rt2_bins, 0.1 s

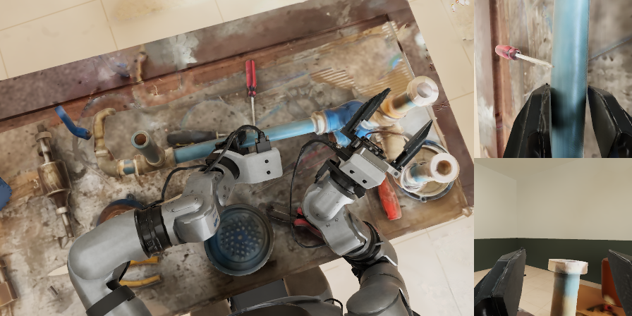R 254 -264 245, 49 -73 48, -83 -56 -2, 63. L 321 -60 53, 50 -49 -71, -80 6 -60, 29. Camera 160 3 761, 19 -6 -98, -30 -95 0

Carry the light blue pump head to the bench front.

0 127 128 126 128 128 128 50 128 128 128 128 128 128 255
